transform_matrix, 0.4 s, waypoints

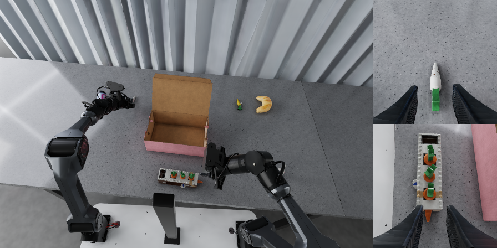R 171 -107 144, 13 60 -79, 99 -13 7, 24. L 559 262 55, 77 -21 -60, -27 -96 0, 37. Camera -100 -31 834, 56 -1 -83, 3 -100 3
right matrix: 0.066 0.989 0.135 0.171 0.789 -0.134 0.599 -0.107 0.611 0.067 -0.789 0.144; gripper: 0.024
left matrix: 0.582 -0.267 0.768 0.559 -0.163 -0.964 -0.212 0.262 0.797 -0.002 -0.604 0.055; gripper: 0.037

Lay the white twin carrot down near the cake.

right matrix: 0.062 0.988 0.139 0.171 0.791 -0.134 0.597 -0.108 0.608 0.073 -0.790 0.144
left matrix: 0.595 -0.268 0.757 0.566 -0.164 -0.963 -0.212 0.259 0.786 0.002 -0.618 0.012; gripper: 0.036
